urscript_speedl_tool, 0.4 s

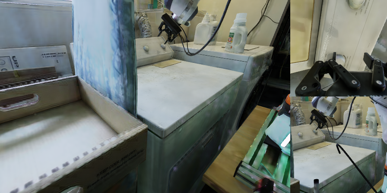R 121 100 1087, -47 74 48, -66 -65 37, 69. Camera 258, 0 46 89, 100 0 0

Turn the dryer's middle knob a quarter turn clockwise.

speedl(in_tool([0.175, 0.068, -0.002, -0.01, -0.01, -0.82]), a=5)
rq_move(57)
